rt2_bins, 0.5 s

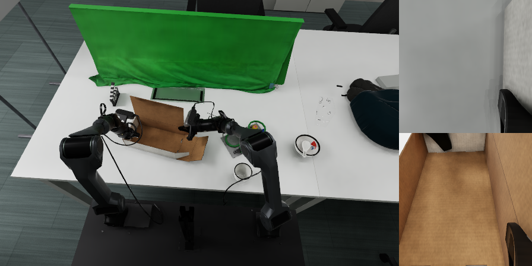R 392 86 63, 16 84 -52, 98 -20 -2, 3. L 353 335 25, 29 -5 -96, -20 -98 -1, 8. Camera -167 -20 934, 52 2 -85, 7 -100 2

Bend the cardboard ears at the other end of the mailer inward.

0 128 127 125 127 128 129 193 128 126 128 129 128 122 255
